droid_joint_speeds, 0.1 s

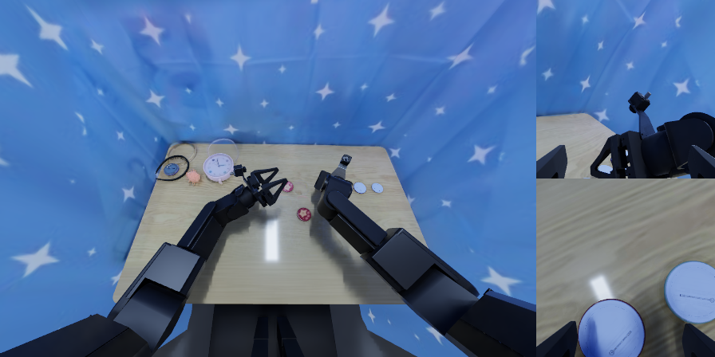R joints -11 17 41 -91 -24 -67 49, 522 -218 47, 53 -28 -80, -47 -88 0, 62. L joints 6 -9 -21 71 38 -54 7, 486 -12 163, 46 -84 29, -82 -28 50, 73. Torso joints 32. Base. Camera 218 27 613, 50 -1 -87, -1 -100 1

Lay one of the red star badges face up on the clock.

[0.17, 0.33, 0.00, -0.49, 0.09, -0.01, 0.02, 0.37, -0.19, -0.05, -0.03, 0.49, 0.00, 0.53, -0.61, 0.27, 0.000, 0.000, 0.000, 0.00]
